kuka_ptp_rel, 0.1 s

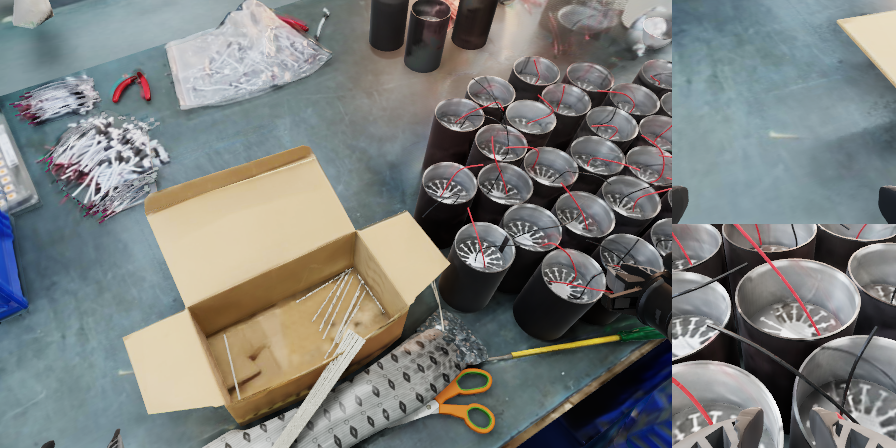R joints -159 -60 148 -137 68 34 -13, 271 -479 189, 77 -26 -59, -31 -95 1, 23. L joints 117 -81 -124 -133 7 50 -50, 349 311 135, 77 -19 -61, -24 -97 0, 82. Camera 113 46 828, 52 -22 -83, -38 -92 0

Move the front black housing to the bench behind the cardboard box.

R: PTP_REL {A1 2.61, A2 -0.98, A3 -3.42, A4 -1.78, A5 0.86, A6 -0.16, A7 -7.20}
R: GRIP(22.6)
